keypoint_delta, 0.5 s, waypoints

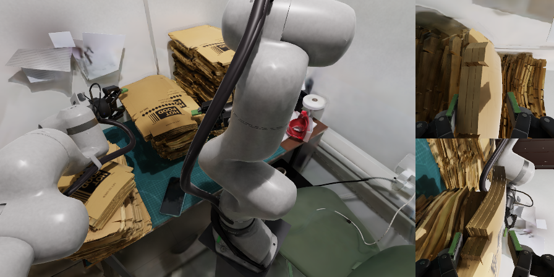R -49 577 655, -98 15 -16, -15 -99 -5, 69. L -345 569 788, 48 21 85, 8 -98 19, 68. Camera 795, 0 72 69, 100 0 0

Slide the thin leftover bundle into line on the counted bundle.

R502498494498492498502500503 L487503496498504501496496504
